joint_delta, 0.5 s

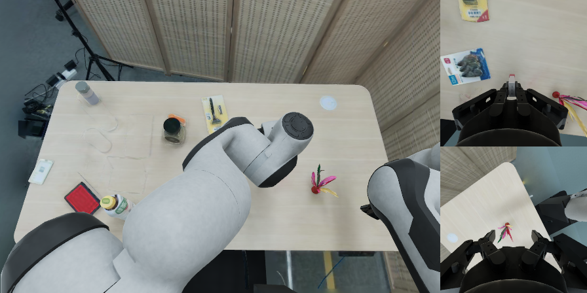R joints -16 -25 -6 -148 -3 123 54, 364 -400 262, 0 0 -100, -88 48 0, 85. L joints -40 26 -2 -111 3 138 -100, 476 -162 113, 4 1 -100, 19 -98 0, 13. Camera 224 -4 882, 38 0 -92, 4 -100 1

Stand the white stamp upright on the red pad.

R500500500500500500500499 L551385520348469525531487
